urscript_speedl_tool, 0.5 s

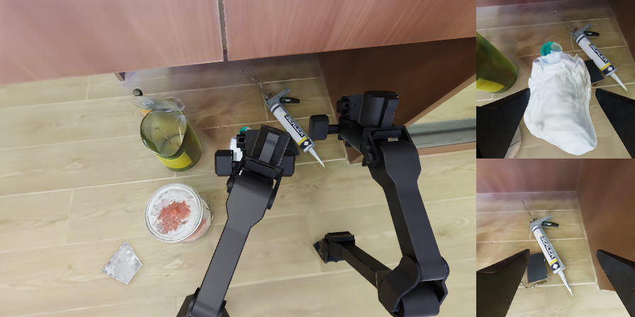R 267 545 324, -4 67 74, 100 0 6, 86. L 34 555 215, 0 80 60, 100 0 0, 86. Camera 828, -1 94 35, 100 1 0

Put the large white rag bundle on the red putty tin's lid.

speedl(in_tool([0.000, 0.000, 0.000, 0.00, 0.00, 0.00]), a=5) # right
rq_move(0) # right
speedl(in_tool([-0.050, 0.001, 0.069, 0.01, 0.01, -0.02]), a=5) # left
rq_move(0) # left
